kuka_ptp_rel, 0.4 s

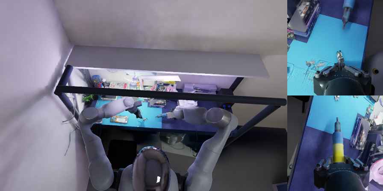R joints 54 69 -126 97 52 -17 -11, 585 -177 96, 45 10 -89, 85 26 46, 34. L joints -23 -58 90 -73 -64 32 38, 561 77 32, 6 -37 -93, -96 -27 5, 3. Camera -100 19 1361, 56 4 -83, 7 -100 0

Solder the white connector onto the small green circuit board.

R: PTP_REL {A1 -1.21, A2 -7.18, A3 -1.77, A4 -5.18, A5 -3.76, A6 9.53, A7 -4.62}
R: GRIP(0.0)
L: GRIP(0.0)
